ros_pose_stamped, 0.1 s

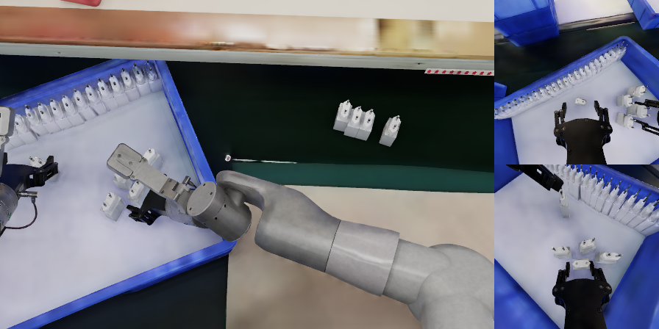R 406 216 40, 28 60 -75, 90 -43 0, 49. L 435 401 129, 67 6 -74, -1 -100 -9, 70. Camera 120 17 1102, 32 1 -95, 3 -100 0
right_pose: {position: {x: 0.4060, y: 0.2159, z: 0.0404}, orientation: {x: -0.791, y: -0.498, z: -0.299, w: 0.191}}
right_gripper: {position: 0.0487}
left_pose: {position: {x: 0.4351, y: 0.4009, z: 0.1294}, orientation: {x: -0.932, y: 0.023, z: -0.359, w: 0.040}}
left_gripper: {position: 0.0698}

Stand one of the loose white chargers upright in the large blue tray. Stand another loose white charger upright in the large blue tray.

right_pose: {position: {x: 0.4054, y: 0.2117, z: 0.0776}, orientation: {x: -0.790, y: -0.498, z: -0.301, w: 0.192}}
right_gripper: {position: 0.0494}
left_pose: {position: {x: 0.4350, y: 0.4010, z: 0.1292}, orientation: {x: -0.932, y: 0.023, z: -0.359, w: 0.040}}
left_gripper: {position: 0.0706}
